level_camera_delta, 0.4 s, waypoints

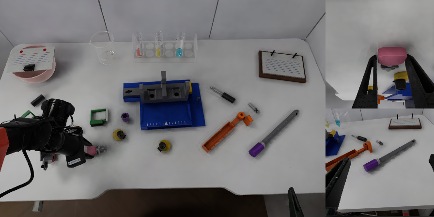R 346 549 65, 0 5 100, 100 4 0, 94. L -222 678 204, 32 94 10, -26 -1 97, 31. Camera 696, 0 89 46, 100 0 0

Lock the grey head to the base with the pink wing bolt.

L505474506504506507489
